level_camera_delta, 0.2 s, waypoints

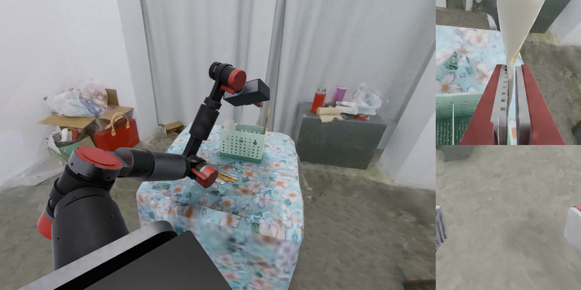R 678 715 -38, 57 69 44, 59 3 -81, 70. L 170 282 793, 58 54 61, 81 -36 -46, 4. Base. Head 53 31. Camera 551, 1 51 86, 100 -1 0

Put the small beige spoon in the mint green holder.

R500500500500500500500 L503505506504491507496 B500500501 E499500
